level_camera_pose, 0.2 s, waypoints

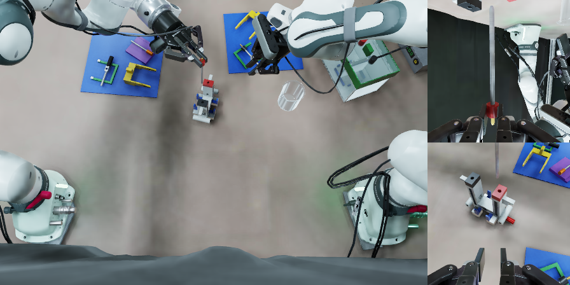R 126 978 536, -52 85 -14, -26 0 96, 24. L -29 874 504, 67 2 -74, 74 2 67, 16. Camera 1146, 1 96 29, 100 -1 0
R531745384448585486474500596024 L493718376567502426574502567016

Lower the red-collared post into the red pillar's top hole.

R531745384448584486474500596024 L496720379570499429571500570000
